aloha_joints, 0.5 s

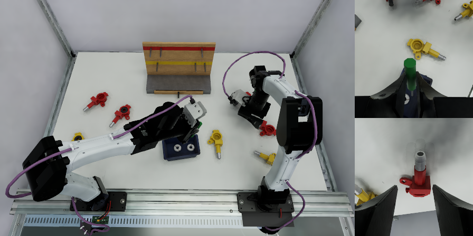R joints 3 109 78 -61 -1 -58, 320 -319 51, -4 0 -100, 87 -50 -3, 54. L joints -57 79 51 0 3 2, 221 -46 174, 44 -77 -46, -87 -50 0, 15. Camera -174 16 938, 50 0 -87, 1 -100 0
[-0.997, 1.371, 0.899, -0.002, 0.044, 0.031, 0.16, 0.046, 1.908, 1.367, -1.071, -0.010, -1.008, 0.60]

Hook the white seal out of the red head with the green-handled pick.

[-0.997, 1.371, 0.899, -0.002, 0.044, 0.031, 0.00, 0.046, 1.874, 1.400, -1.105, -0.009, -1.007, 0.60]
